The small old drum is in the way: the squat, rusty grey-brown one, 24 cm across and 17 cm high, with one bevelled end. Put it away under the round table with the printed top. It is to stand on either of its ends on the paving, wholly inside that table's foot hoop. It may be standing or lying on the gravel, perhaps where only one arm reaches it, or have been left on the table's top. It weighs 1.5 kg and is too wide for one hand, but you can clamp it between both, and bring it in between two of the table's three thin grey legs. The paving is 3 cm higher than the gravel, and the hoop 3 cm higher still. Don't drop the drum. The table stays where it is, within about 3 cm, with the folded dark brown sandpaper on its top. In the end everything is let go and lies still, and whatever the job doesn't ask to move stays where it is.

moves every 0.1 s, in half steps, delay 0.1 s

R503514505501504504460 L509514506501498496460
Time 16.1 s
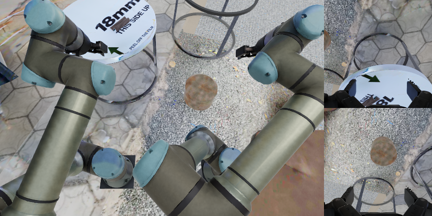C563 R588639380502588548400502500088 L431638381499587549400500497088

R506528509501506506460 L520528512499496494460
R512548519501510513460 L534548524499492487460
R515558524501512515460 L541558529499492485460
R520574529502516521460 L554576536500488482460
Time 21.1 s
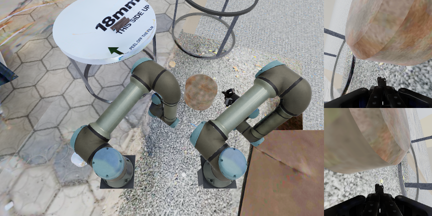C563 R615787435474553581510418557000 L539787448552553567490582443000

R464510505 L534508493
R471504504 L528504496
R485500503 L513500497
R492500500 L504500499
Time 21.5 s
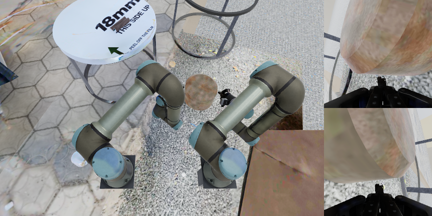C563 R610788435474553581510418557000 L544788447552553567490582443000

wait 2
R498500500 L500500500
R494500501 L502500500
R494500501 L506500499
R492500500 L508500500
R494500501 L508500500
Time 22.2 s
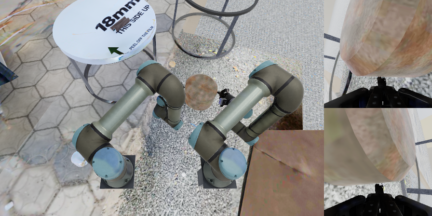C563 R609788436474553581510418557000 L545788446552553567490582443000

R492500500 L506500499
R494500501 L504500499
R494500501 L506500499
R494500501 L506500499
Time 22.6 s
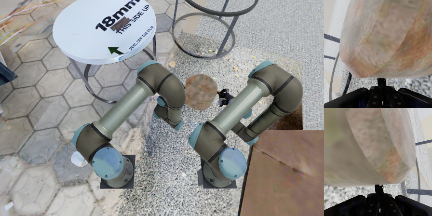C563 R608788436474553581510418557000 L545788446551553568490582443000

R494500501 L507500497
R494500501 L507500497
R494500501 L509500498
R492500500 L509500498
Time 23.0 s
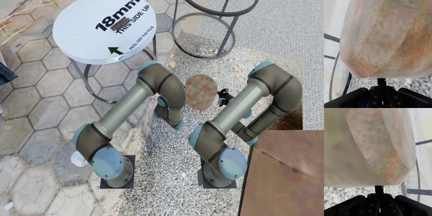C563 R608788436474553581510418557000 L546789446551553568491582443000

R492500500 L509500498
R490500500 L509500496
R490500500 L511500496
R489500502 L511500496
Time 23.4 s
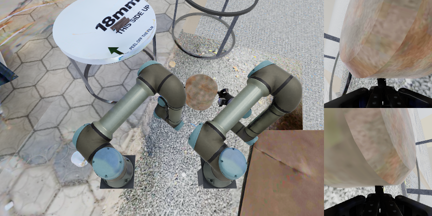C563 R608788436475553581510418557000 L546789446551553568491582443000

R487500501 L511498496
R487500501 L511498496
R488498499 L511496496
R488498499 L513494497
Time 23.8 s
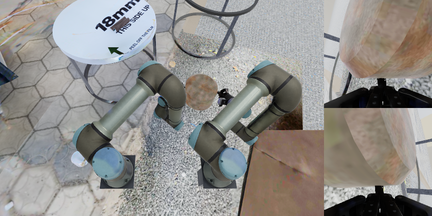C563 R608788436475553581510418557000 L546789447551553568491582443000

R488496499 L513494495
R487494501 L513492495
R487492501 L513490495
R487492501 L515488495
R487490501 L515486497
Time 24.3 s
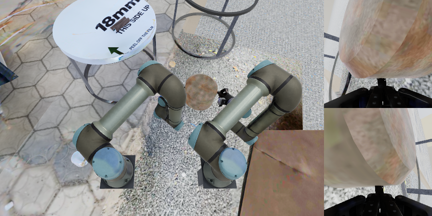C563 R608788436475553581510418557000 L545789446550553568490582443000

R487490501 L517484497
R489488502 L517480497
R487484501 L517476497
R487482501 L517474497
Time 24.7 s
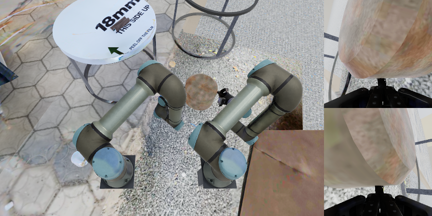C563 R608787436475553581510418557000 L545788446550554568490581443000

R487480501 L517472497
R487480501 L517472497
R487480501 L517472497
R487482503 L517472497
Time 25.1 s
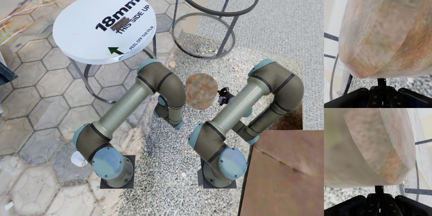C563 R608784436475553581510418557000 L545785446550554568490581443000

R487486501 L517476497
R487488501 L517480497
R487492501 L515484497
R489494502 L517484497
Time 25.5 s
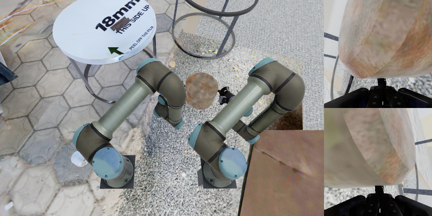C563 R608782436475553581510418557000 L545784446550554568490581443000

R489496502 L517486497
R489494502 L517488497
R489494502 L515486497
R489494502 L515486497
R489494502 L515486497
R489494502 L515486497
R489494502 L515486497
R489494502 L515486497
R489494502 L516486499
R489494502 L516486499
R489494502 L516486499
R489496502 L515486497
R489496502 L517486497
R487494501 L517486497
R479492502 L509484496502502498500
R469490502502496500500 L500480492502500498500
R458486503502494500500 L488478489500498498500
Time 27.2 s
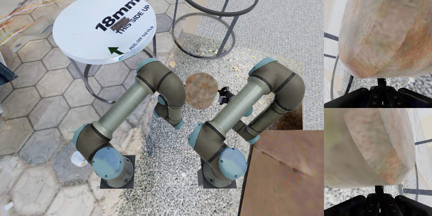C563 R606782436475553581510418557000 L544784446549554568490581443000

R456486503502492502500 L486476489
R454484503502492502500 L486476489501498496500
R467488501502494502500 L497478493
R465488501 L495478493
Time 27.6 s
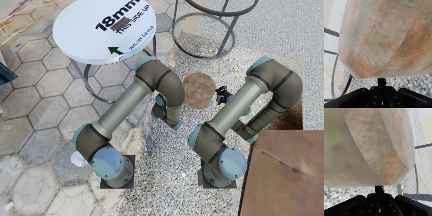C563 R601781436473553580508418557000 L538782444547554570492581442000

R465488501500494502500 L493478492503500497500
R455486501500492502500 L484476488
R457484501500492502500 L486476489503498497500
R461486502502494500500 L490478492
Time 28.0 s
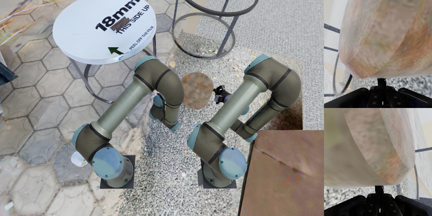C563 R597779436471554579507419558000 L534780443546554571493581442000

R461486502502494500500 L490478492
R459488501502494502500 L488478491500500498500
R455486501502494502500 L486476489500498498500
R457484501502492502500 L486476491
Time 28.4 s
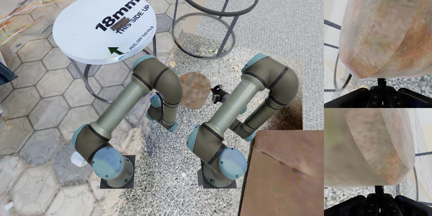C563 R592778436469553579506418557000 L529779441544555572494581442000

R455484501502492500500 L486476491503498497500
R455486501500492502500 L486476491
R455486501500494502500 L484478490503498497500
R455486501500492502500 L483476492
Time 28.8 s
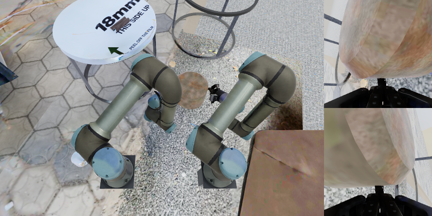C563 R586776436467554578504418558000 L523777440542554573496581442000

R455486501502492502500 L484478490501498496500
R455484501502492500500 L483476492
R455484501502494502500 L484478490502498498500
R455484501502494502500 L483476492
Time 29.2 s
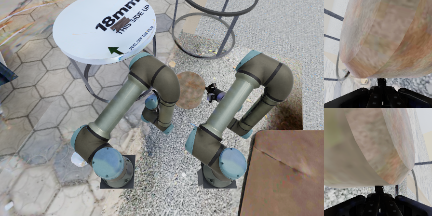C563 R581774436465553577502418558000 L517775438540554574498581442000

R457484501502494502500 L485476493502498498500
R465486501502494500500 L493480494
R463486500502494500500 L493480494
R461488500500494502500 L489480494503500497500
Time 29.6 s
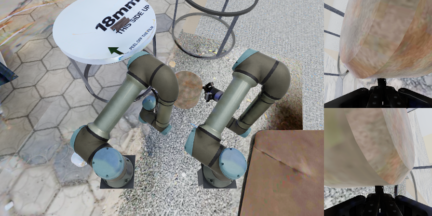C563 R576773436463553576501418557000 L513774437538554575499581442000

R455484501500492502500 L483478492
R457484501500492502500 L485478493503498497500
R455484501502492502500 L483478492
R455486501502494502500 L483478492501498496500
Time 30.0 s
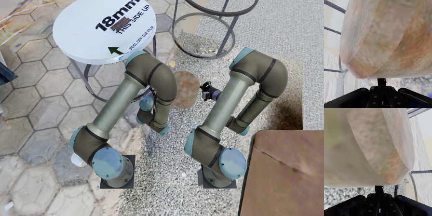C563 R571771437461553575499418558000 L507772435536554576500581442000

R455484499502494502500 L483476494
R461486500502494500500 L489478494500498498500
R461486500500492500500 L489480494
R459486501500492500500 L487480495502498498500
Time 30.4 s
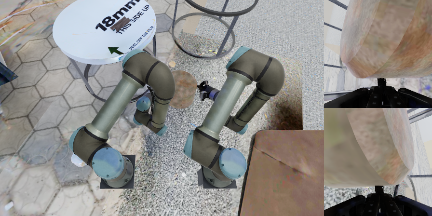C563 R565770437459553574498418558000 L502770434534555577502581441000

R455484501500492502500 L485478495
R455486501502494502500 L485478495503500497500
R455486501502494502500 L483478494503498497500
R457484501502494502500 L485480495
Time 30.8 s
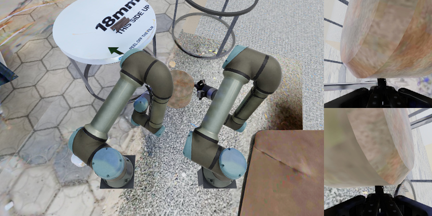C563 R560768437457553573497418558000 L496769433532554578503581442000

R457484501502492502500 L485478495503498497500
R459486501502492502500 L486480497
R459486501500494500500 L486480497502500498500
R455486501500494500500 L484482499502500498500
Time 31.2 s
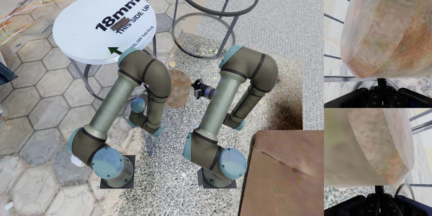C563 R555766438455553572495418557000 L491767432530554579505581442000

R454486503500494500500 L482482496502498498500
R455490501502492502500 L482482496
R454488503502492502500 L482480496503498497500
R456488503502492502500 L484480499
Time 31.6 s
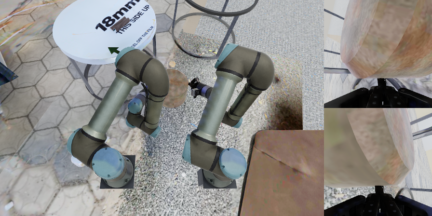C563 R549765438454553571493418557000 L486766431528554579507581442000

R454486503502494502500 L482482498502498498500
R459488501502494502500 L486482499
R459488501502494502500 L486484499
R456490503500492500500 L485486501503500497500
